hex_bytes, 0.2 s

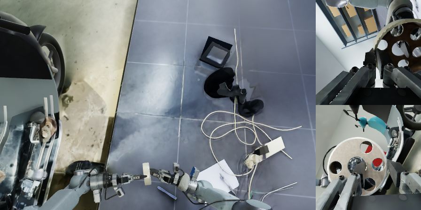R -68 1259 267, -93 -23 28, -7 87 49, 39. L -81 1187 226, 99 1 11, -4 94 33, 5. Camera 1670, -2 89 45, 100 2 0

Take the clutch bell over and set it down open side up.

80880E80080A8048037388048017FF800800800FFF
